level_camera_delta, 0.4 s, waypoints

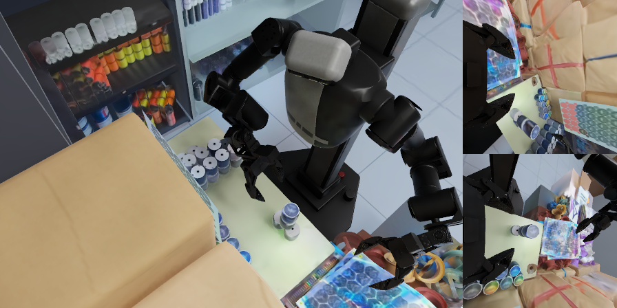R 145 1163 537, 49 77 -42, -65 0 -76, 92. L 389 1156 273, -78 59 -23, -28 1 96, 92. Camera 1380, 0 86 51, 100 0 0

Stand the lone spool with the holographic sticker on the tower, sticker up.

done
